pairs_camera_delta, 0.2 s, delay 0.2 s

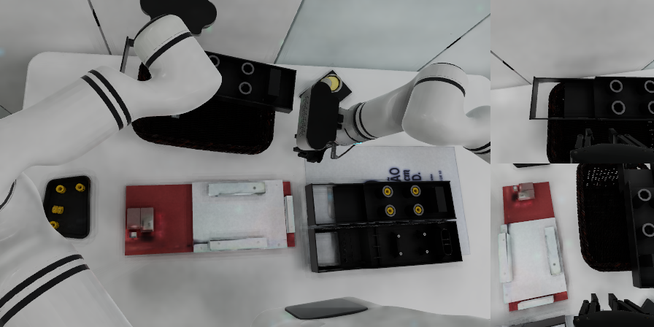R 110 -41 752, -38 11 92, 12 -98 17, 15. L -117 -138 701, -14 -10 99, 98 14 15, 24. Camera 858, 14 -22 -97

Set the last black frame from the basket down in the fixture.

R: position x=-22 y=-36 z=+0 rotation rx=+0.5 ry=+0.1 rz=+0.9 grip=+1 | L: position x=-44 y=-28 z=+5 rotation rx=+2.2 ry=-0.4 rz=+1.0 grip=+1
